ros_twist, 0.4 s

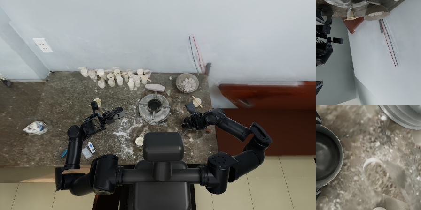R 395 -205 20, 32 15 -94, 42 -91 0, 94. L 379 208 246, 42 -90 8, -18 1 98, 86. Camera -96 18 1245, 46 0 -89, 0 -100 0

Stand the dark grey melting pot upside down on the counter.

right_twist: {linear: {x: -0.002, y: 0.011, z: 0.105}, angular: {x: 0.09, y: -0.06, z: 0.07}}
right_gripper: {position: 0.083}
left_twist: {linear: {x: -0.001, y: -0.049, z: 0.001}, angular: {x: 0.00, y: 0.00, z: 0.00}}
left_gripper: {position: 0.086}
